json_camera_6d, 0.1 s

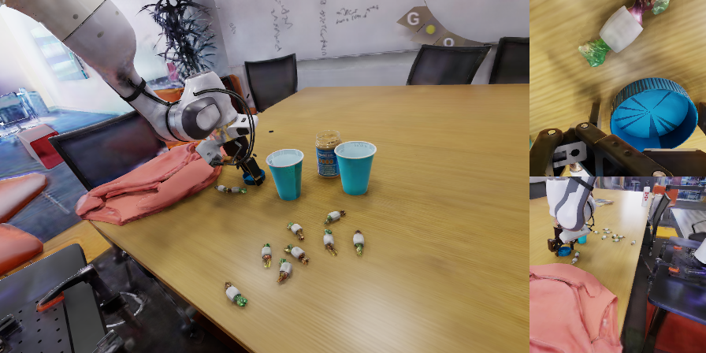R -35 7 817, 37 75 56, -46 -37 80, 87. Camera 415, -17 -85 -50
{"arm": {"position": [-0.035, 0.007, 0.817], "rotation": [-0.808, 0.552, -0.207, -0.462, -0.373, 0.805], "gripper": 0.087}}

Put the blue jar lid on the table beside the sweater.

{"arm": {"position": [-0.047, 0.005, 0.810], "rotation": [-0.817, 0.542, -0.196, -0.448, -0.384, 0.807], "gripper": 0.088}}
